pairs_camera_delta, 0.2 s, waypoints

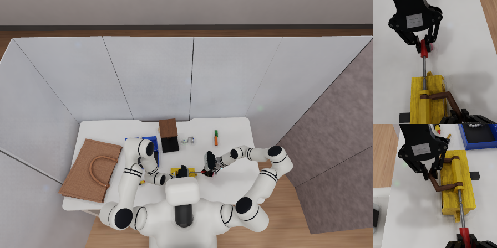R 108 284 1327, -44 44 78, -2 -88 48, 14. L -24 339 1308, 34 28 90, 2 95 -30, 15. Camera 1395, 2 -49 -87

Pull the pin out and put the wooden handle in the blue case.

R: position x=+13 y=+0 z=+2 rotation rx=+0.0 ry=+0.3 rz=+0.2 grip=-14 | L: grip=-15
